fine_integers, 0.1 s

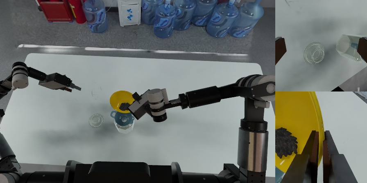R 430 -31 275, 60 35 -72, 65 -74 18, 3. L 489 314 237, 6 -56 -83, -14 -83 55, 74. Camera 30 -46 1162, 44 0 -90, 2 -100 1
42980,-3060,27454,-26117,-10881,-11238,348,48909,31430,23739,25452,-1503,1330,7387

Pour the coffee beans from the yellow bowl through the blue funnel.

42013,-3041,28000,-26061,-11428,-12261,0,48907,31444,23749,25451,-1485,1325,7400
